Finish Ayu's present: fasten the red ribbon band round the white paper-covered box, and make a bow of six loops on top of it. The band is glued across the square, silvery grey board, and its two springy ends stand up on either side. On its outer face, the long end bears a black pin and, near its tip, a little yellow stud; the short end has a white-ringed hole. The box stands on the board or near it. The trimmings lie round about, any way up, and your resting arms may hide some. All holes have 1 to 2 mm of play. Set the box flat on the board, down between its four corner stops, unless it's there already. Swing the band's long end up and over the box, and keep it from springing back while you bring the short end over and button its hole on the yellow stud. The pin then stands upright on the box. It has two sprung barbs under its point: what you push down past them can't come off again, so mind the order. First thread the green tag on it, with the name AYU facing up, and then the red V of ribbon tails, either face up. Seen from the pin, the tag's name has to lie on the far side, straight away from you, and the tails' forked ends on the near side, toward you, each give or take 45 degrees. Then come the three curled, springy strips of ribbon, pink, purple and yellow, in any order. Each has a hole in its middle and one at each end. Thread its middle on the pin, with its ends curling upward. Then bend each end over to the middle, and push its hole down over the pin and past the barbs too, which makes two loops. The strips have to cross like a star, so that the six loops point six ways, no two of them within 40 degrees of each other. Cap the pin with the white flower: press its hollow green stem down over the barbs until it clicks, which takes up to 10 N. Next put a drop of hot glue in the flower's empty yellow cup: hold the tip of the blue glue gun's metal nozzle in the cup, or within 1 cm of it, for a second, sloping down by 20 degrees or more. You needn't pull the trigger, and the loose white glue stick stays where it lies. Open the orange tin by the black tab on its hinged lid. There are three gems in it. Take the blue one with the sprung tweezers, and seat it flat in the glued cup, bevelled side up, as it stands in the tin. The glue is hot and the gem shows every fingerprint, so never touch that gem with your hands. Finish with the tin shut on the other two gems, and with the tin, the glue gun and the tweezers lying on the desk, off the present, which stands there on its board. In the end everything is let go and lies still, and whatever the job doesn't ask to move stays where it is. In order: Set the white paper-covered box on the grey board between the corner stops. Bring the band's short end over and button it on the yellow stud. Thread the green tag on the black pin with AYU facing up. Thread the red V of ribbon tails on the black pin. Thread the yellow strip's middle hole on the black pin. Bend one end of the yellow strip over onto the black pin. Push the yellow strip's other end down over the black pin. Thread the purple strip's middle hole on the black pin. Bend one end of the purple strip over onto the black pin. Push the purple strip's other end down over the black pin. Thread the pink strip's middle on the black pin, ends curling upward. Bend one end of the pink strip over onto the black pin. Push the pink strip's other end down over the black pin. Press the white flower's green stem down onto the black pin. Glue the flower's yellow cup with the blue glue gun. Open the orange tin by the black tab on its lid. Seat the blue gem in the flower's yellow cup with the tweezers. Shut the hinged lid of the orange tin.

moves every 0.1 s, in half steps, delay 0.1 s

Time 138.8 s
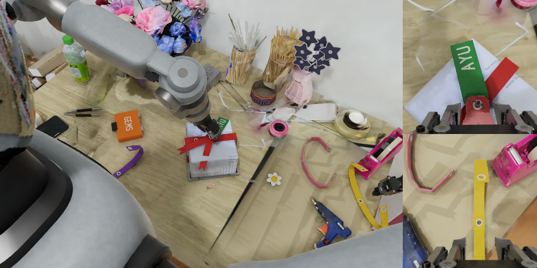C554 R613690335496597524599500513034e575554267 L505685378523594526574500433040e409583396

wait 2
R501512502 L498488497
R501522506 L494476494
R499530507 L496468493
R499528507 L496468493
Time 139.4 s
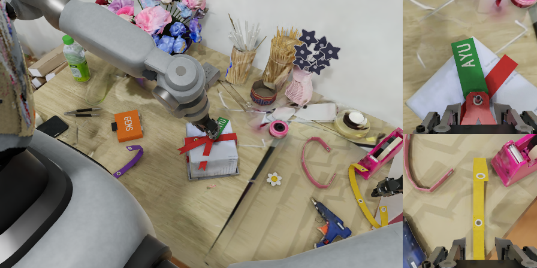C554 R613693335497597524599500513034e576556268 L503682377522594526574501433040e409582396

R499522507 L497474495
R499522507 L498474497
R499526510 L495472496
R498530508 L497468495
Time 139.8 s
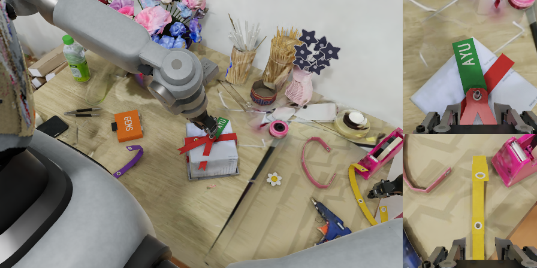C554 R614698336497597524599500513034e577560270 L502678376522594526575501433040e407579395

R496530509e507526505 L496470493
R498526508e508524502 L496472493
R498516505 L498482497
R499516503 L501490502
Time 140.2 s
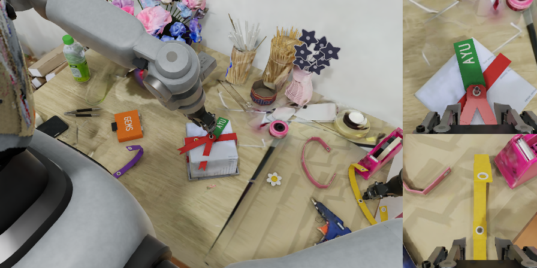C554 R613703338496597524599500513034e578564272 L501673374522594526574500433040e406577395

R498518505 L501496502e494510501
R497520506 L501496502e494510501
R499518507
R499516507
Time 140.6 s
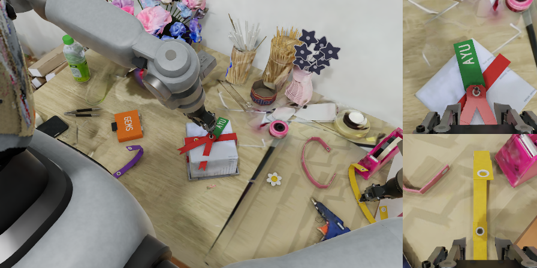C554 R613707339496597524599500513034e578567273 L501672374523594526575500433040e405578395

R498514505
R497512506
R498512505
R498510505
